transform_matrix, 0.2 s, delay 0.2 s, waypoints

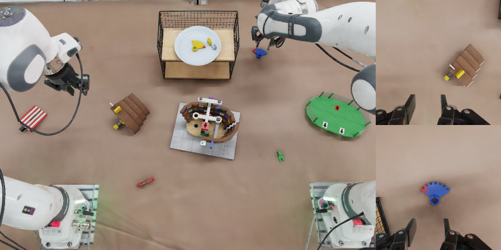R 638 -273 104, -2 -1 -100, -25 -97 1, 42. L 353 414 275, -2 0 -100, 1 -100 0, 36. Camera -41 28 1065, 32 2 -95, -1 -100 -3
right matrix: 0.969 -0.247 -0.022 0.638 -0.247 -0.969 -0.008 -0.273 -0.019 0.013 -1.000 0.104; gripper: 0.042
left matrix: 1.000 0.014 -0.016 0.353 0.014 -1.000 -0.002 0.414 -0.016 0.002 -1.000 0.275; gripper: 0.036

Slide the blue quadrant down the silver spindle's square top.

right matrix: 0.963 -0.269 0.004 0.646 -0.269 -0.963 -0.023 -0.274 0.010 0.021 -1.000 0.084
left matrix: 1.000 0.005 0.004 0.359 0.005 -1.000 0.006 0.414 0.004 -0.006 -1.000 0.279
